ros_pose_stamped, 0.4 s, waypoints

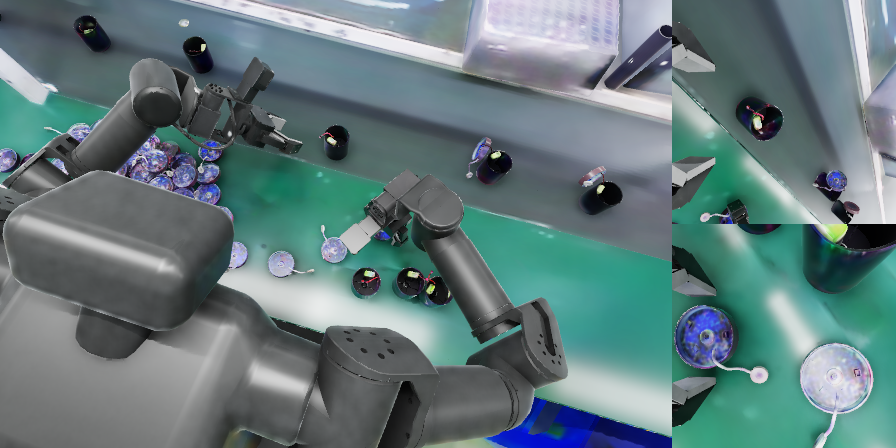R 347 -217 12, 0 -1 -100, 49 87 -1, 78. L 450 52 107, 37 -60 -71, -60 -74 30, 81. Camera 54 -190 921, 28 9 -96, 34 -94 1
right_pose: {position: {x: 0.3474, y: -0.2171, z: 0.0118}, orientation: {x: 0.252, y: 0.968, z: -0.004, w: 0.002}}
right_gripper: {position: 0.0784}
left_pose: {position: {x: 0.4505, y: 0.0517, z: 0.1070}, orientation: {x: 0.887, y: -0.259, z: 0.285, w: 0.254}}
left_gripper: {position: 0.0811}

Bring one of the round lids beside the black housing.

right_pose: {position: {x: 0.3460, y: -0.2158, z: 0.0106}, orientation: {x: 0.247, y: 0.969, z: -0.003, w: 0.001}}
right_gripper: {position: 0.0374}
left_pose: {position: {x: 0.4503, y: 0.0515, z: 0.1071}, orientation: {x: 0.887, y: -0.259, z: 0.285, w: 0.254}}
left_gripper: {position: 0.0802}
